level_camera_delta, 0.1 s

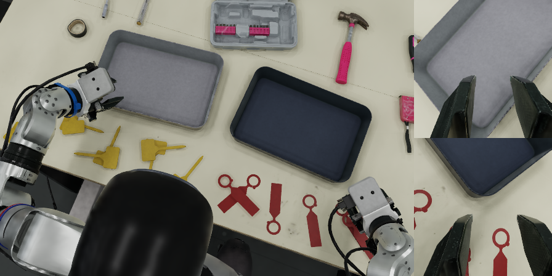R 294 851 163, -8 71 70, 86 -31 41, 42. L -187 841 374, 59 64 48, 43 26 -87, 33. Camera 925, 0 95 31, 100 0 0

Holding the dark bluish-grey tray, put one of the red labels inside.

R479503500497497503499 L527502491498509503499
